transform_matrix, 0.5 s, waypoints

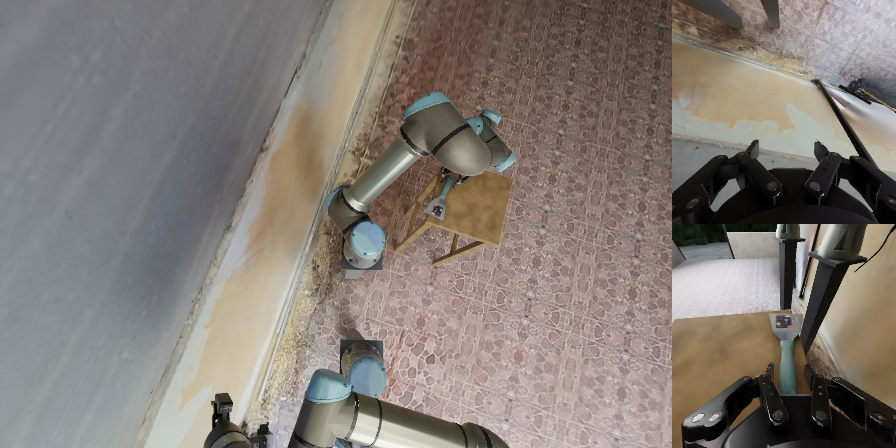R -376 -523 28, 30 59 -75, 90 -44 1, 52. L 372 276 497, 50 1 -87, 1 100 2, 87. Camera 100 1 1302, 1 -25 -97, -100 -3 0
right matrix: 0.330 0.896 0.296 -0.376 0.676 -0.443 0.589 -0.523 0.659 0.006 -0.752 0.028; gripper: 0.052
left matrix: -0.869 0.005 0.496 0.372 0.013 1.000 0.012 0.276 -0.495 0.017 -0.869 0.497; gripper: 0.087

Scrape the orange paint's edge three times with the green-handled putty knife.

right matrix: 0.330 0.896 0.296 -0.373 0.676 -0.444 0.589 -0.515 0.659 0.006 -0.752 0.017; gripper: 0.046
left gripper: 0.088
